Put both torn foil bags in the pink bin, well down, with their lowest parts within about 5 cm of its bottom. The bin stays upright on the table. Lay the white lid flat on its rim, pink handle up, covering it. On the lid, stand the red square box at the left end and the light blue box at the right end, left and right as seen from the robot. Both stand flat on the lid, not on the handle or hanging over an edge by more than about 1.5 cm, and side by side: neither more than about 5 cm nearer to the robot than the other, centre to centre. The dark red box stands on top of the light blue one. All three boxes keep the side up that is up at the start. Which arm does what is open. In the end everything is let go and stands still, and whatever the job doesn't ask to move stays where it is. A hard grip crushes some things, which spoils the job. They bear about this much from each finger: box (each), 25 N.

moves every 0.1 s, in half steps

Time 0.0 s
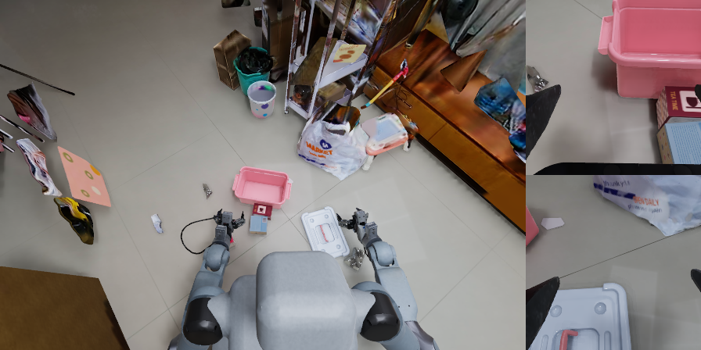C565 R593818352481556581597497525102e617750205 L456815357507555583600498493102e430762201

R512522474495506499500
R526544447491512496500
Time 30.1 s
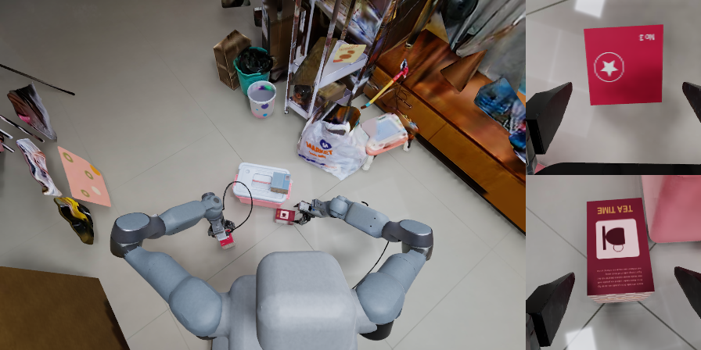C565 R531848351435574515518496598081e626732293 L448846323509598483407502463086e392706293

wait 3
R485520498 L501522495500494500500
R468540498500498500500 L505544490500490500500
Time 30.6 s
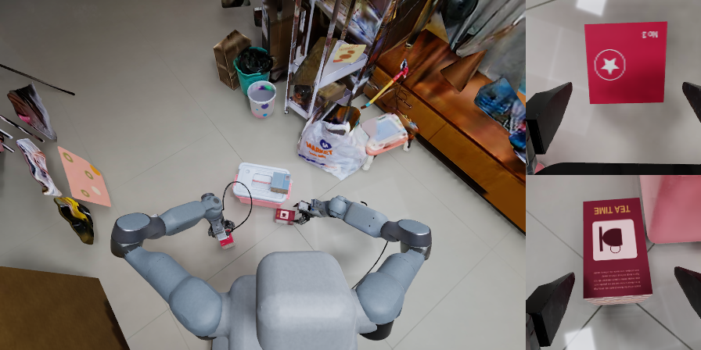C565 R529850351435574515518496598081e624733294 L449849323510598484408503460086e392707293

R454556498 L506562482
R454562502 L506570482
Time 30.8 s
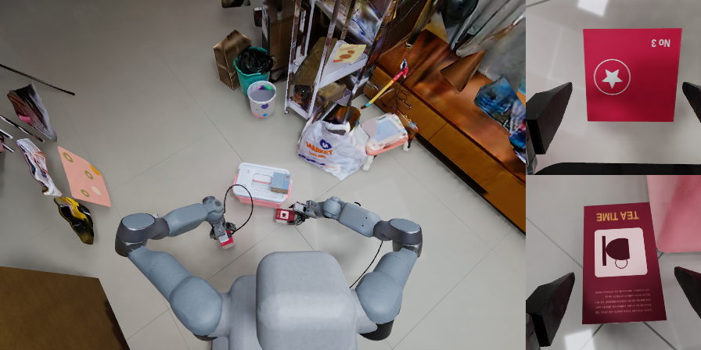C565 R524856352434574515517496598081e619737296 L450855322510598484409503459086e394711294

R469550503 L501556486
R484534500 L498536489
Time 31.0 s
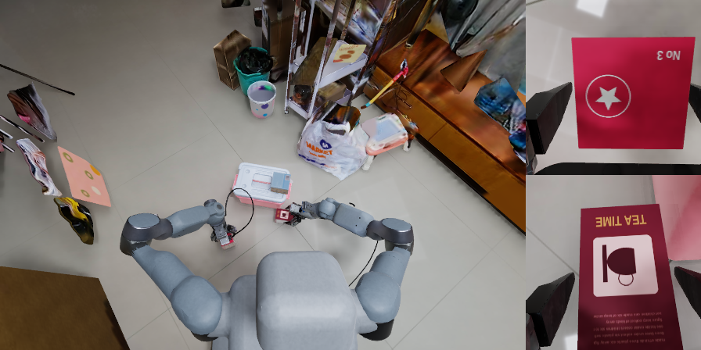C565 R521860352434574514517496598081e615740297 L450860320510598484409503459086e396713295

R498518501500500500494 L500516496500500500494
R499508498500500500494 L501506497500502500494
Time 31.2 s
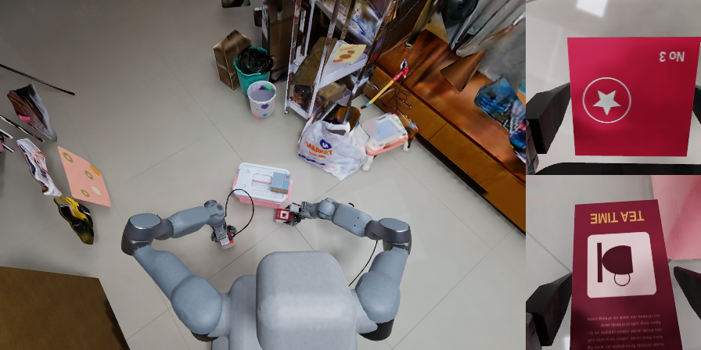C565 R521861353434574515517496598079e614741298 L450861320510598484409503459084e396714296

R500504496499500498487 L501502497500502500487
R499504494500500500487 L502502499498500501487
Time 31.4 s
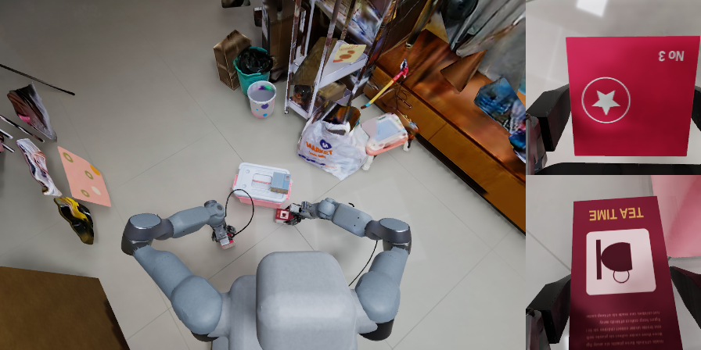C565 R521861353435574515518496598071e614741298 L450862320510598484409503459076e396714296

R497502495500500500487 L502502499498500501487
R500502496500500500487 L502500499500500500487
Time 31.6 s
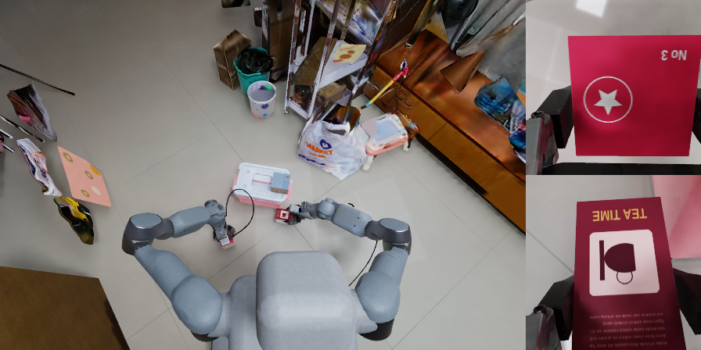C565 R521861352434574515517496598063e614741298 L450862320510598484409503459068e396714296

R501502497500500500487 L501500497500500500487
R499502498500500500487 L501500497500500500487
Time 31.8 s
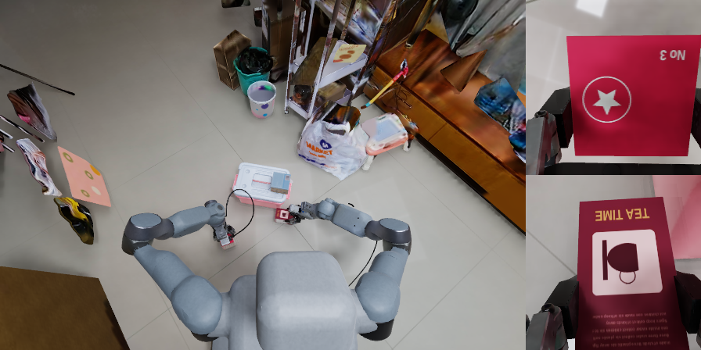C565 R521861352434574515517496598058e614741298 L450862320510598484409503459067e396714296

R501502497500500500487 L499500498500500500494
R501502497500500500487 L499500498500500500494
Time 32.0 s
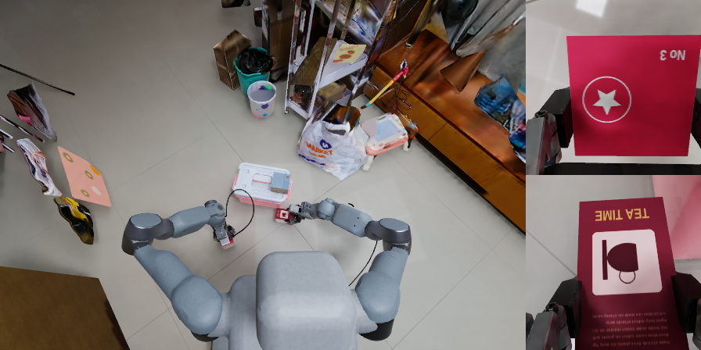C565 R521861352434574515517496598055e614741298 L450862320510598484409503459067e396714296

R501502497500500500487 L500500500500500500494
R501502497500500500494 L500500500500500500504
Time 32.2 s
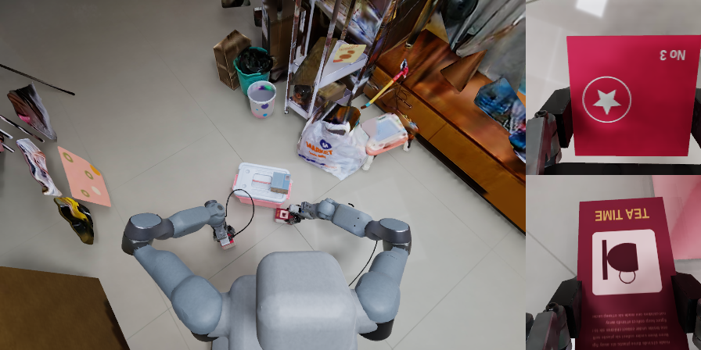C565 R521861352434574515517496598055e614741298 L450862320510598484409503459067e396714296

R502502499500500500494
R502502499499500498494
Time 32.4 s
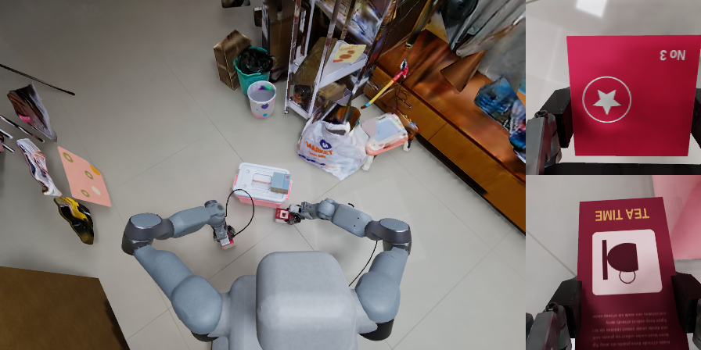C565 R520861352434574515518496598056e614741298 L450862320510598484409503459067e396714296

R501502497497500499504
hold
hold
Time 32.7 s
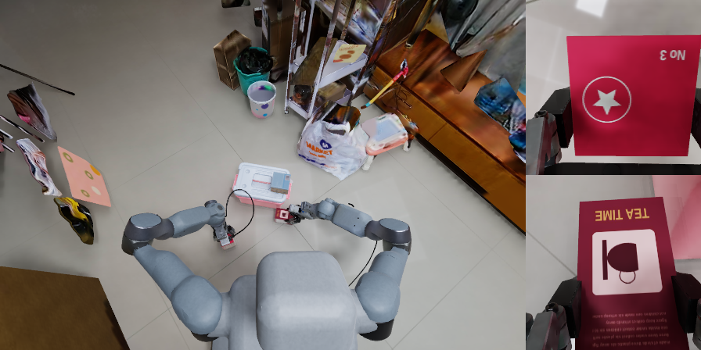C565 R520861352434574515518496598056e615741297 L450862320510598484409503459067e396714296

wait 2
R508470486 L500468504
R514440473 L502434508
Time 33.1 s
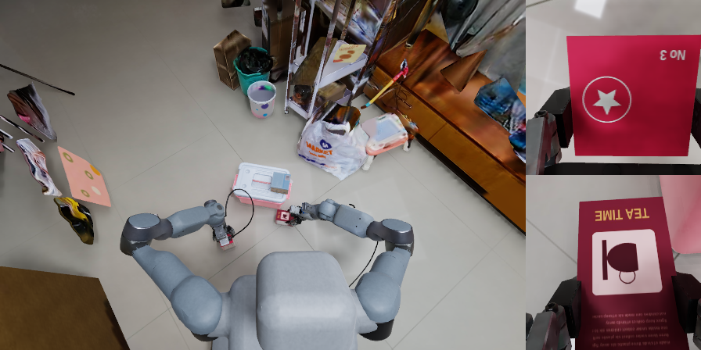C565 R523859349435575513518498598056e618739296 L449858319509598483409502459067e395712295

R512398469 L513400537502490499500
R504370467 L525382557502482499500
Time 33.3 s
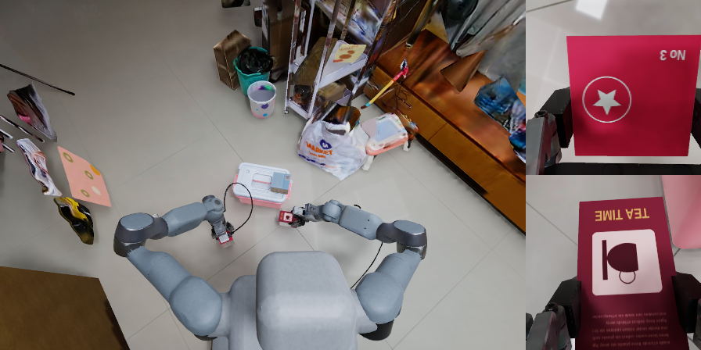C565 R525850345436576513518498598056e625733293 L450848322510598483411501454067e393707294

R496356470503498505500 L528380581504470500500
R491354477505500504500e564446454 L530386587504460500500e490472495
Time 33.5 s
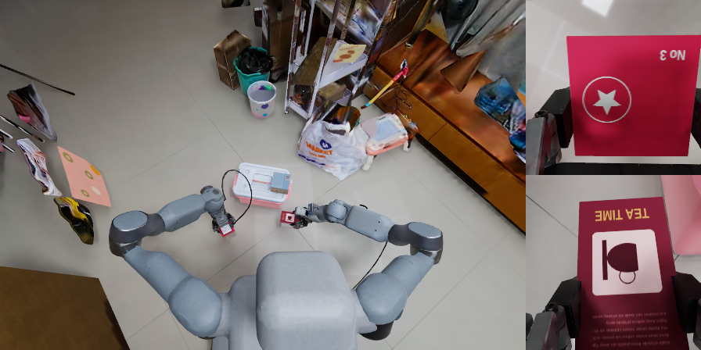C565 R527840342436576513518498598056e631728290 L453839328511598484415501447067e392704294

R484352493505500504500e549454458 L529394595504456500500e498482501
R477352500503500505500 L534398601503454498500
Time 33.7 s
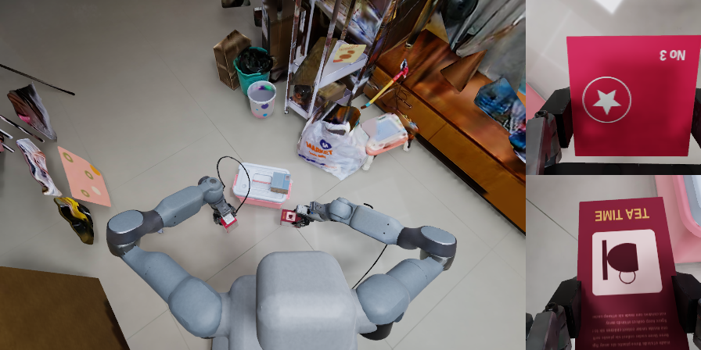C565 R526824340436576514519498598056e637722285 L457826340514598487429501430067e392702294

R469358530503500505500 L533408611502454499500
R463364555505500504500 L534416617503452501500
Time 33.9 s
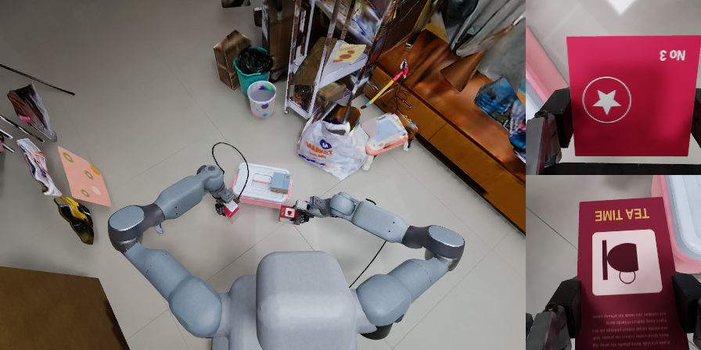C565 R524811342436575514519498598056e638719286 L460817351516598489442501419067e394700297

R461386589507500503500 L533428623504452500500
R455406607 L535438626504452500500
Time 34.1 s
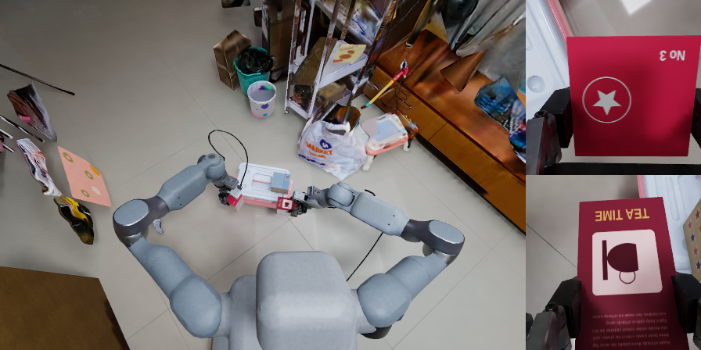C565 R519801350435575514518498598056e636717291 L464810363518598493457502410067e398699302

R463434628 L534458634503454501500
R470450640 L536472637502458499500
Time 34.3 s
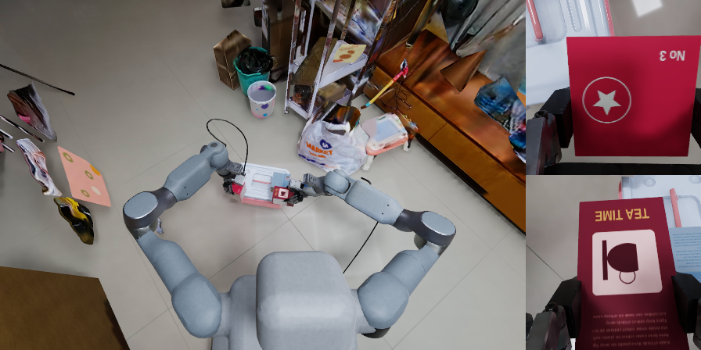C565 R515796362435575514518497598056e630717298 L468807377519598497472502404067e405699308

R481472638 L531500628500468500500
R488482634 L526524620501478502500
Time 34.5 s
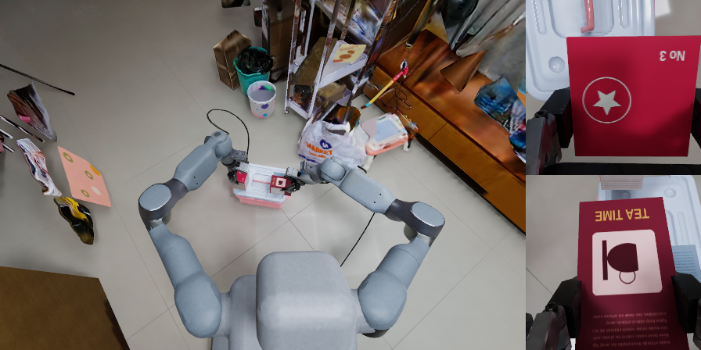C565 R513795374435574514518497598056e624717305 L471807390519598499481502402067e415701315

R497504595 L516542577500488500500
R503520559 L504546542500492500500
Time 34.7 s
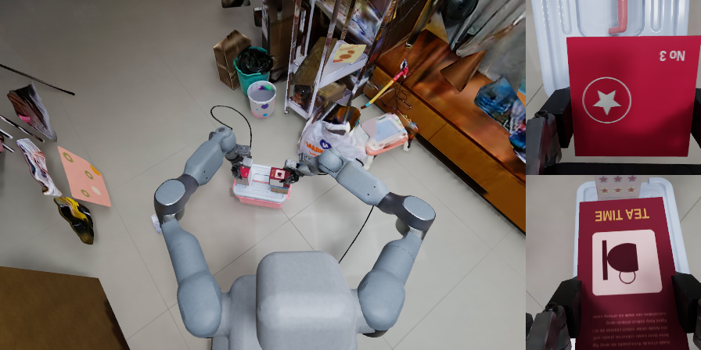C565 R513796383435574515519496598056e619717309 L473812397519598499484502401067e422704319

R505522523 L494536518
R500512507 L501520506
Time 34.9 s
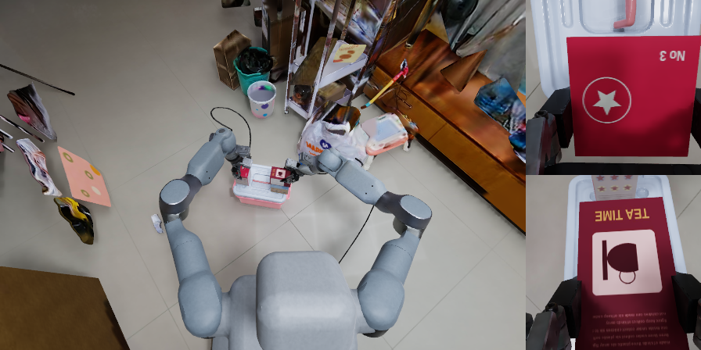C565 R514798384435574516519496598056e618718310 L472815398519598499486502401067e425706320

R495500503499500503526 L500506504500500500521
R497496502500500500526 L502500503500502500521
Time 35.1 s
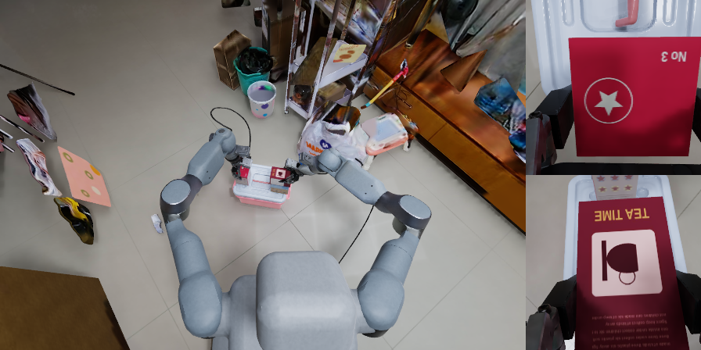C565 R513799384435574515519496598061e618718310 L472816398519598499486502401071e425707320

R497494502500500500520 L503500501500500500515
R495492503501500502506
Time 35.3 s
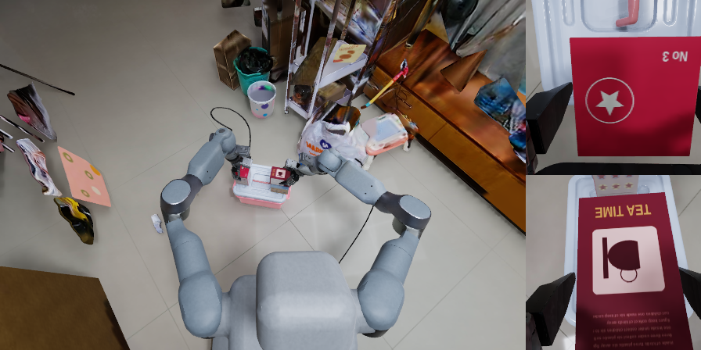C565 R514799384435575515519497598080e618718310 L472816399518598499486502401086e425707320

R496492505
R496490505
R498492504
R498494504
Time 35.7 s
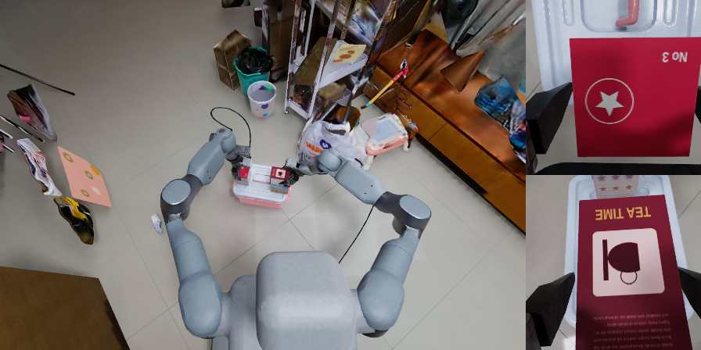C565 R513799384435574515519497598081e618718310 L472816399518598499486502401086e425707320

R499496503
hold
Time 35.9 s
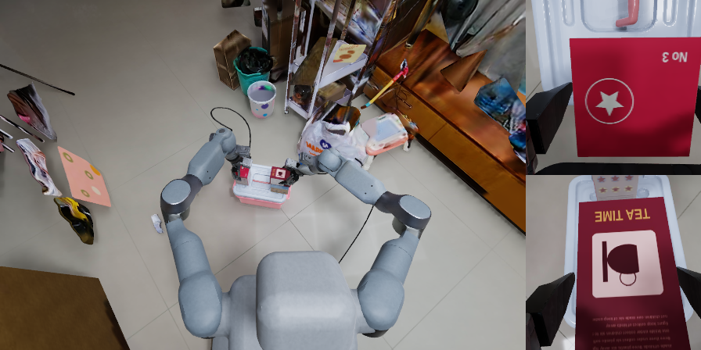C565 R513798384435574515519497598081e618718310 L472816398518598499486502401086e425707320

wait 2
R509472499 L498472501
R518446496 L497444502
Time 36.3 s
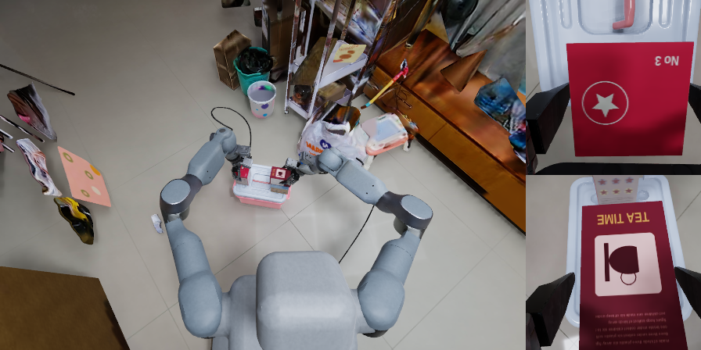C565 R514795384435574515519497598081e619716309 L473813398518598499486501401086e424705320

R533422496 L491414508
R540416492 L488400507
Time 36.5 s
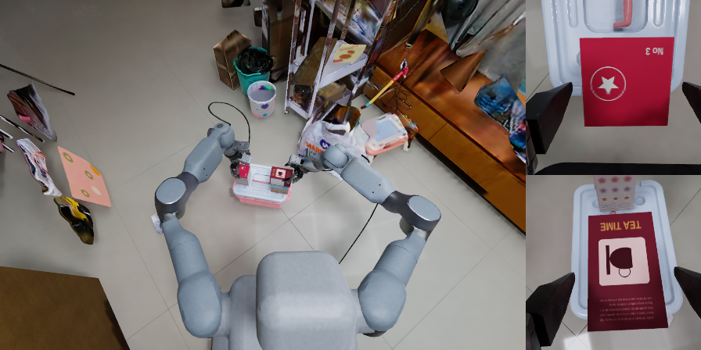C565 R518787384435574515519497598081e623713308 L472804398518598499486501401086e422701319

R536428494 L490414506
R526444493 L492432507
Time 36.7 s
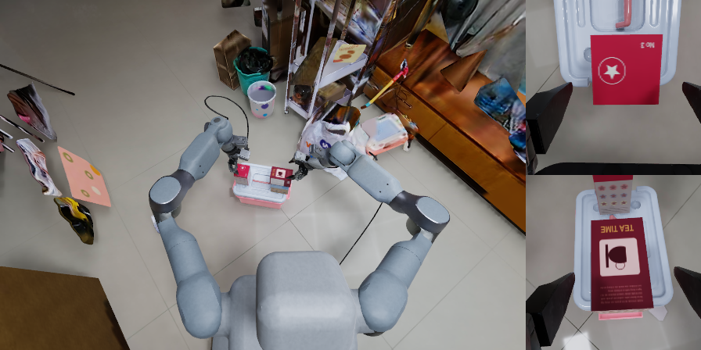C565 R521781384435574516519496598081e625710306 L471797399518598499486502401086e420698319

R515474493 L495466503
R505492497 L497486502e497482499
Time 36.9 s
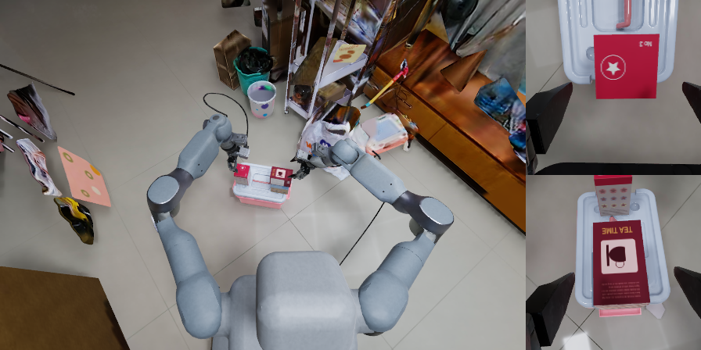C565 R522778383435574516519496598081e627708305 L471793399519598499486502401086e420695319

R500502496 Le497488499
R502504496 L492498502
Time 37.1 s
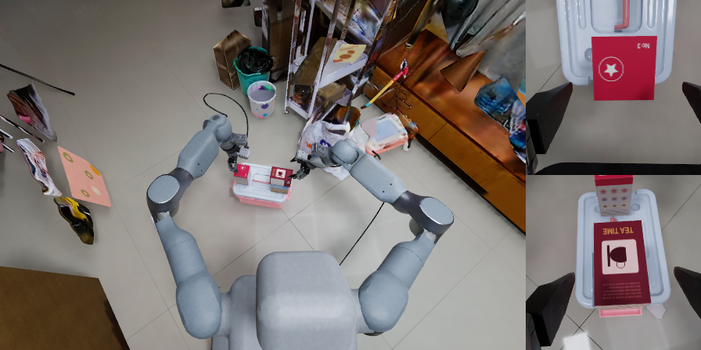C565 R522778383435574516519496598081e627708305 L471793399519598499486502401086e420695319

R502504496 L495498503
R502504496 L495498503
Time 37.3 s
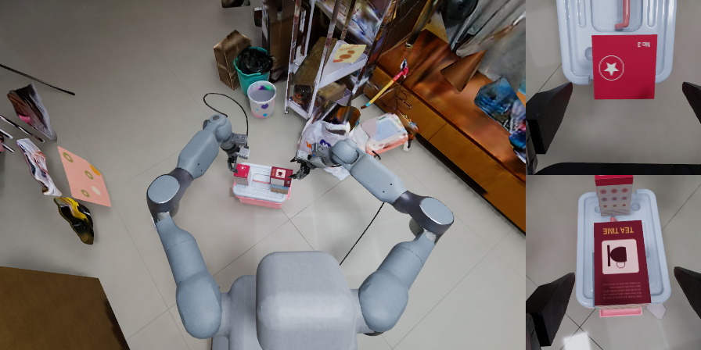C565 R522778383435574516519496598081e627708305 L471793399518598499486502401086e420695319

R502504499
hold
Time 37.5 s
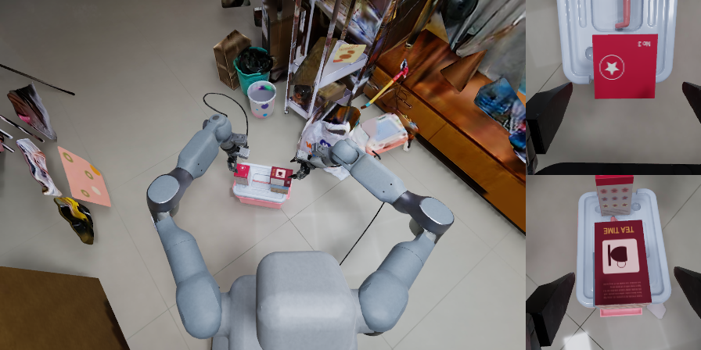C565 R522778383435574516519496598081e627708305 L471793399518598499486502401086e420694319

hold
hold
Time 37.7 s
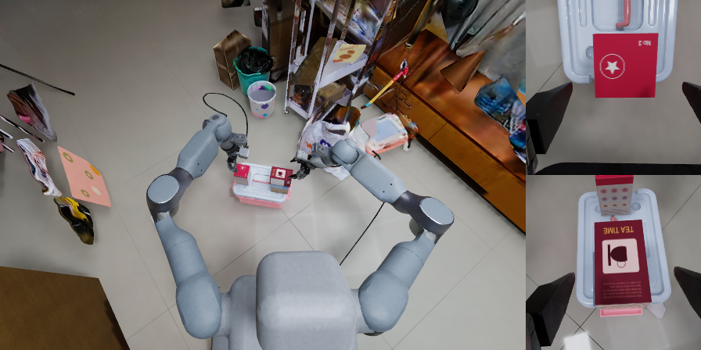C565 R523778383435574516519496598081e627708305 L470793399518598499486502401086e420694319

hold
hold
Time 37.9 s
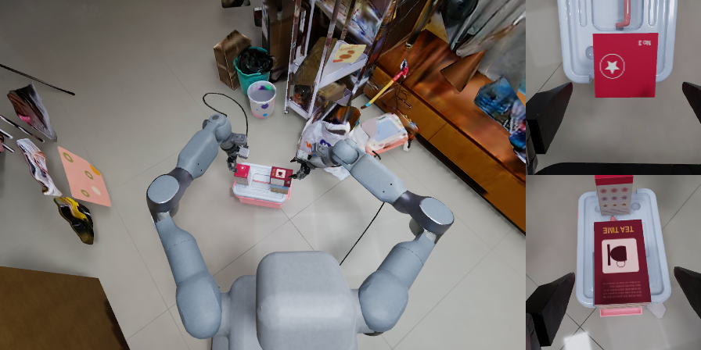C565 R523778383435574516519496598081e627708305 L470793399518598499486502401086e420694319

hold
hold
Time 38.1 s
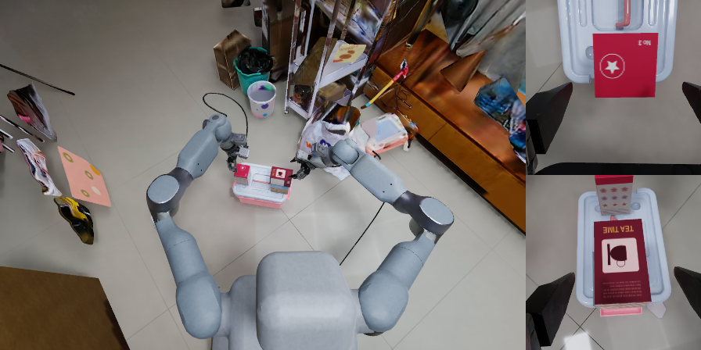C565 R523778383435574516519496598081e627708305 L470793399518598499486502401086e420694319

hold
hold
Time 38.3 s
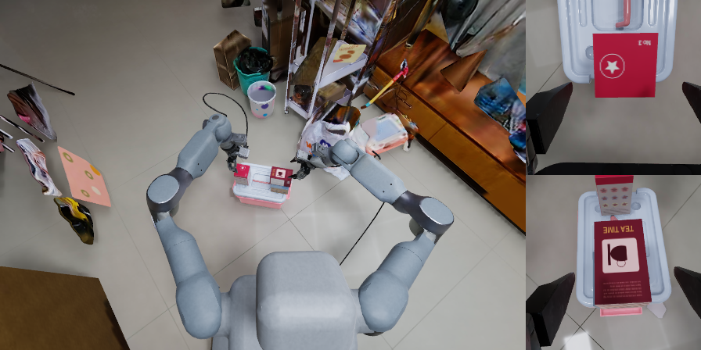C565 R523778383435574516519496598081e627708305 L470793399518598499486502401086e420694319

hold
hold
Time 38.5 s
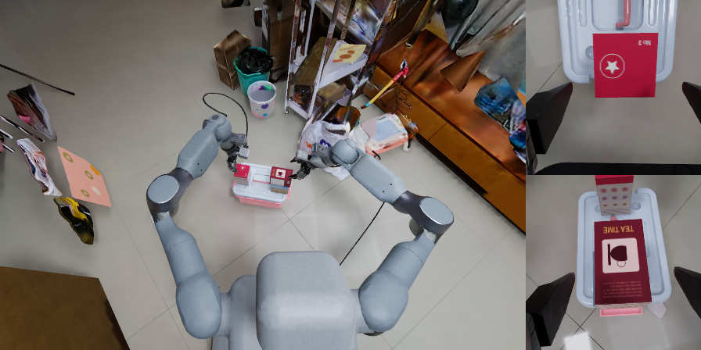C565 R523778383435574516519496598081e627708305 L470793399518598499486502401086e420694319

done
